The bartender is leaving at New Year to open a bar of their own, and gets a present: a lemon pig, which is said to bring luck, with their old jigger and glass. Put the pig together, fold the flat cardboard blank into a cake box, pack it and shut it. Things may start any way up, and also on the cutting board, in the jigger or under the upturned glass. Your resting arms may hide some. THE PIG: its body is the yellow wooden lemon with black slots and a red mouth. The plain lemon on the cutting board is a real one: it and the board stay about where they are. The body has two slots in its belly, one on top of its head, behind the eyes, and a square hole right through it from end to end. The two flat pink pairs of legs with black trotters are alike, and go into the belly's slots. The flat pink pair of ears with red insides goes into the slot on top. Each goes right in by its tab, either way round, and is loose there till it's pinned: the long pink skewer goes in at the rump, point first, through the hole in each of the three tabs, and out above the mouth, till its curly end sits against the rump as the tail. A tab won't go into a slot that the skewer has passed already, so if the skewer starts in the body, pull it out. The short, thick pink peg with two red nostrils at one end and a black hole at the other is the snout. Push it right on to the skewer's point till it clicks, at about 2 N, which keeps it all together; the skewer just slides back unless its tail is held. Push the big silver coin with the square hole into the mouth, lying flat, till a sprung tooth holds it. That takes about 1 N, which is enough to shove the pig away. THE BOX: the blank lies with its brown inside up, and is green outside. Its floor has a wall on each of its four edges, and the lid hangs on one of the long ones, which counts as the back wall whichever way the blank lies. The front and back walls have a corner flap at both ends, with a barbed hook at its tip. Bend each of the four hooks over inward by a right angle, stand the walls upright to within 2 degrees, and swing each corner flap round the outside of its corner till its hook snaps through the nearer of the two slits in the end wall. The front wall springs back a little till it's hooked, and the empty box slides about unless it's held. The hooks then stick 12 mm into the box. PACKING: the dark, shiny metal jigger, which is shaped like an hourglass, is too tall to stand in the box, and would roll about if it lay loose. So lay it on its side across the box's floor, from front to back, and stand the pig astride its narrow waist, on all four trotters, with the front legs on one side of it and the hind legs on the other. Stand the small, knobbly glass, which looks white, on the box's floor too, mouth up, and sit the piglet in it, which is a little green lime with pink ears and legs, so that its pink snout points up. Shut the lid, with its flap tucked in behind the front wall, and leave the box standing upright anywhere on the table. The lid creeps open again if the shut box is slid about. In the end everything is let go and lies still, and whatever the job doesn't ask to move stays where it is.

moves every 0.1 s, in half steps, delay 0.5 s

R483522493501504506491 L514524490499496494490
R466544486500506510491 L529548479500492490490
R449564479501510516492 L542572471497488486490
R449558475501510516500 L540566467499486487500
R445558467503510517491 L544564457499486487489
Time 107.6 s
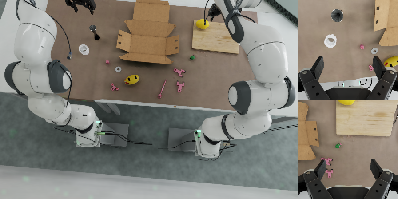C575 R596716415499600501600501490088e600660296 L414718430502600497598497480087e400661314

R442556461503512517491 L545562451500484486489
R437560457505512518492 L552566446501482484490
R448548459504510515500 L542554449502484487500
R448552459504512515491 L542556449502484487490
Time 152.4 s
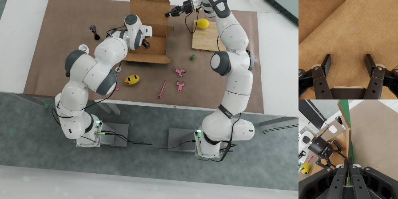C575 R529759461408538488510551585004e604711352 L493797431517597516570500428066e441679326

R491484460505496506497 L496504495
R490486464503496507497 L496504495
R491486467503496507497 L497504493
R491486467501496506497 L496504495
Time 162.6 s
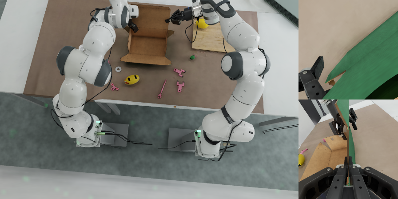C575 R529756449408539495508530595004e608690340 L472780451515598515570500428087e434678332

L501496498
L501496498
L501496498
L501496498
L501496498
L502496487500488500500
L502498475497476501500
L503500471497462501500
L500500471499452502500
L497500476499446504500
L495500479500444507500
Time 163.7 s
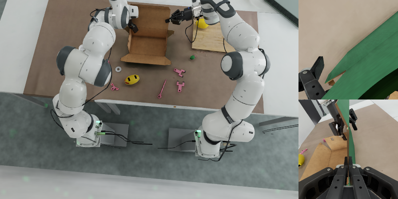C575 R529756449408539495508530595004e608690340 L472780451515598515570500428087e434678332

L495500482500444507500
L499500484500444507500
L492502487500444507480
L484502492502444508480
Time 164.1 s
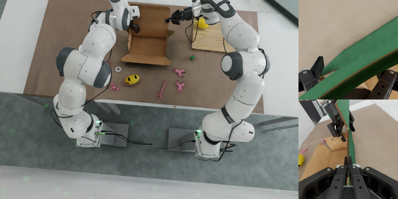C575 R529756449408539495508530595004e608690340 L474780449515598516580497441087e435677330

L475504495502456508460
L473506496502468511461
L472508495502476511466
L476508496502482511481
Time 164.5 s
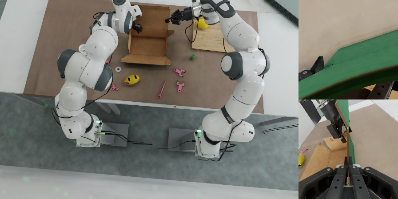C575 R528756449408539495508530595004e608690340 L475779447511598518593496464087e436676327

L480506494503486509476
L483504493503490509480
L486502493503494509470
L493500493503494507485
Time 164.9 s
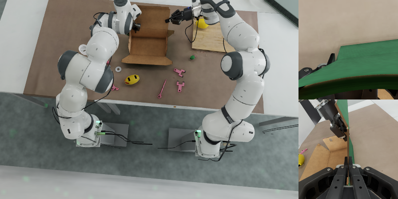C575 R528756449408540495508530595004e608690340 L473779446507598519598496483043e437676325

L500498493503496507488
L499498494501496506493
L499498494501498506493
L499498494501498506493
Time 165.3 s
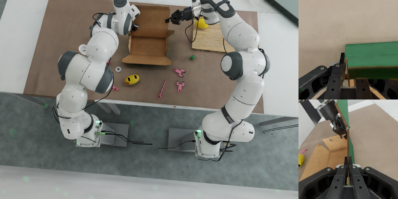C575 R528756449408540495508530595004e608690340 L470780445505598519599497488014e437676324

L499498494501498506493
L499498494
hold
hold
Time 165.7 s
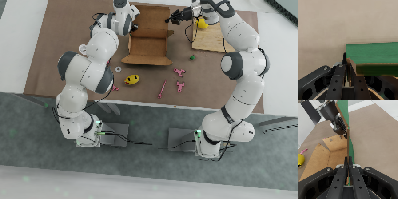C575 R528756449408539495508530595004e607690340 L470780445505598520599498489007e437676324

L499502502
L499504502
L499504502
L499504502
